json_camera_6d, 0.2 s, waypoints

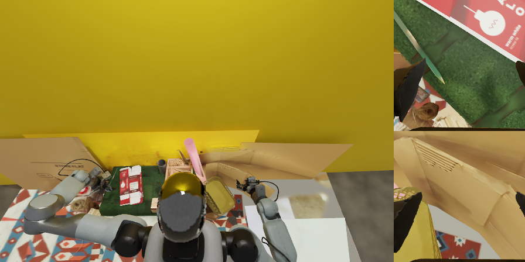R 308 314 1215, -18 -28 94, 98 -17 13, 92. L -602 381 1303, 22 38 90, 71 57 -41, 89. Camera 1322, 0 -62 -79
{"right": {"position": [0.308, 0.314, 1.215], "rotation": [-0.123, -0.945, -0.302, 0.976, -0.170, 0.134], "gripper": 0.092}, "left": {"position": [-0.602, 0.381, 1.303], "rotation": [0.670, -0.728, 0.149, 0.711, 0.570, -0.413], "gripper": 0.089}}

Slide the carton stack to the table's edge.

{"right": {"position": [0.308, 0.314, 1.215], "rotation": [-0.123, -0.945, -0.302, 0.976, -0.170, 0.134], "gripper": 0.092}, "left": {"position": [-0.590, 0.395, 1.292], "rotation": [0.765, -0.636, 0.105, 0.599, 0.641, -0.481], "gripper": 0.090}}
